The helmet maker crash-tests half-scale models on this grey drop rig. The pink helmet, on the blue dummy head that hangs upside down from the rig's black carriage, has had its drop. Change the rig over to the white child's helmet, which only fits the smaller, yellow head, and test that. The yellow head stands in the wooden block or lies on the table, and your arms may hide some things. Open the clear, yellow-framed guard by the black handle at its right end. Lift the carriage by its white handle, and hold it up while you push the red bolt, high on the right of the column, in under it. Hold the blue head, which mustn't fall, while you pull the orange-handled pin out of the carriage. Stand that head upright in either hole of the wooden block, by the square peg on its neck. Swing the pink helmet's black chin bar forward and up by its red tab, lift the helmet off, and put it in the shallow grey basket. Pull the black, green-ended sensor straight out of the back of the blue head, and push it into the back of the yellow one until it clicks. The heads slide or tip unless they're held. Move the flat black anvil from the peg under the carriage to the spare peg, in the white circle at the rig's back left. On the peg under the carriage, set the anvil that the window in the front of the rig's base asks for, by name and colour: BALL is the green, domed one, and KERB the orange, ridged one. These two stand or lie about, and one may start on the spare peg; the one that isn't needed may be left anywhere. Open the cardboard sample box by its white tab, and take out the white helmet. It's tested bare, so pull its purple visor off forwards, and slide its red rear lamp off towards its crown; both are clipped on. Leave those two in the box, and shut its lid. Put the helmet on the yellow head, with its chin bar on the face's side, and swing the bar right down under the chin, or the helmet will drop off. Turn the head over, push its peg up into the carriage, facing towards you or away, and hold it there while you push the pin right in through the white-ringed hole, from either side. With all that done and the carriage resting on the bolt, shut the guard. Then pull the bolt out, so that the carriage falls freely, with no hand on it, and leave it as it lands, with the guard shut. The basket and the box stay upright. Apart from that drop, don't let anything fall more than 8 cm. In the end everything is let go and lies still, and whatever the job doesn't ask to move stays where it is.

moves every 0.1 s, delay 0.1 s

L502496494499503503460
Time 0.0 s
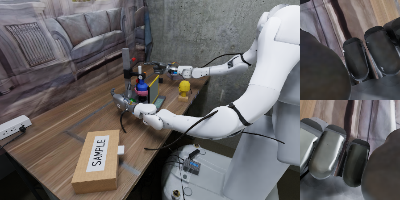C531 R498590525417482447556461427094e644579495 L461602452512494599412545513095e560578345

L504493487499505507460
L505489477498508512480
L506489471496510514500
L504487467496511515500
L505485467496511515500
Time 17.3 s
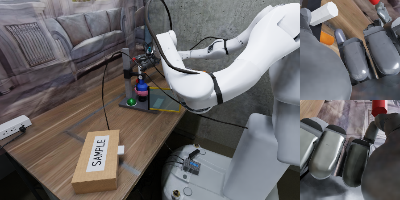C531 R475573510457482411582450471000e610558506 L488578469414540531534500594041e532552343

R499500497 L494505504
L493505503
L494505503
L493505502
L495504502
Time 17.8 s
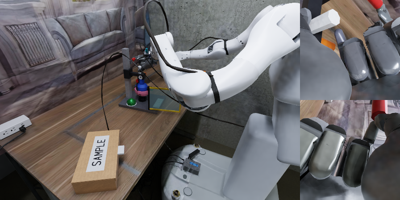C531 R475573509457482411582450471000e610559506 L485580471414540531534500594041e531552345

L497502501
hold
hold
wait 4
L500500500500500500460
L500500500500500500460
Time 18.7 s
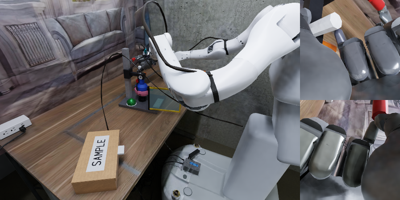C531 R475574509457482411582450471000e610559506 L484580471414540531534500594017e531551345

L500500500500500500484
L501500501500500500487
L501500501500500500487
L501500501500500500487
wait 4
L501488501
L500476501
L500464501
L500458501
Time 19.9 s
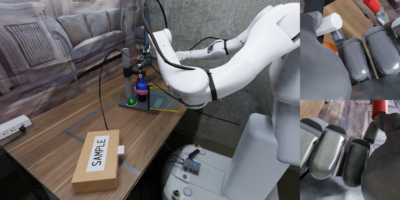C531 R475573509457482411582450471000e610559506 L484575471414542530533501594016e529549347

L500456501
L500456501
L500459501
L500461501
L500475501e493485500
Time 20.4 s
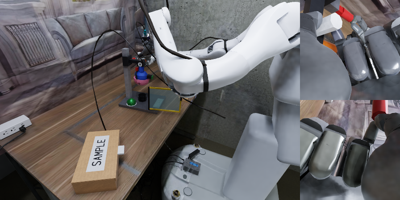C531 R475573509457482411582450471000e610559506 L484557471414541530533501594016e525543350

L500486501e496490496
L501494501
L501494501
L501494501
L501494501
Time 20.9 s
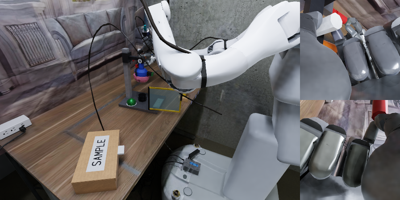C531 R475573509457482411582450471000e610559506 L484555471414541530534501594016e524540350

L501494501
L501495501
L501496501
L501496501
L501496501
L501496501
L501496501
L501496501
L501496501
L501496501
L501496501
L501496501
L501496501
L501496501
L501496501
L501496501
L501496501
L501496501
R499500496 L501496501
R498500493 L501496501
R497500490 L501496501
R497502489 L501496501
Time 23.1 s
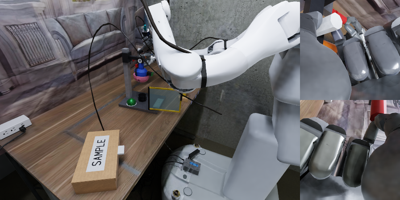C531 R474573507457482411582450471000e610559505 L484555471414541530534501594016e524540350

R498502490 L501496501
R498502491 L501496501
R498501492 L501496501
R498501491 L501496501
R498502491 L501496501
